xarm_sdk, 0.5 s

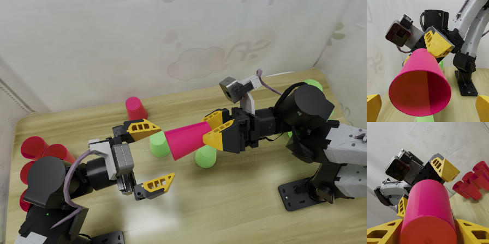R 150 -24 245, 3 100 9, 67 4 -74, 45. L 135 67 245, 7 -100 4, -100 -7 -4, 86. Camera -5 61 713, 37 -10 -92, -25 -97 0
right.set_servo_cartesian([150.4, -24.3, 245.1, -83.0, -41.9, -6.7])
right.set_gripper_position(404)
left.set_servo_cartesian([134.5, 66.6, 244.7, -48.0, -86.7, 142.1])
left.set_gripper_position(782)

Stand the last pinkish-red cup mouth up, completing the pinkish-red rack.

right.set_servo_cartesian([150.3, -24.4, 245.3, -83.0, -41.9, -6.7])
right.set_gripper_position(314)
left.set_servo_cartesian([143.9, 45.3, 243.8, -55.8, -87.3, 152.7])
left.set_gripper_position(792)
